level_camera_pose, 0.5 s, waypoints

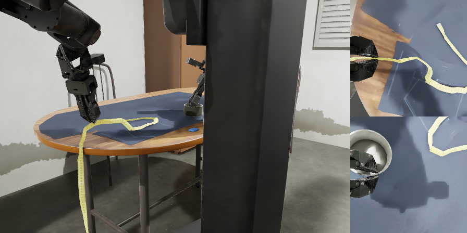R 73 293 1306, -49 87 -7, -14 1 99, 7. L -285 259 925, 10 96 27, 93 0 -36, 3. Camera 329, 0 25 97, 100 0 0
R518573577451587493486501599007 L429565481510596527593500464003

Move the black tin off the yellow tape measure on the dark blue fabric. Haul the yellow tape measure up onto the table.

R518573577451587493486500599000 L429565481510596527593500464000
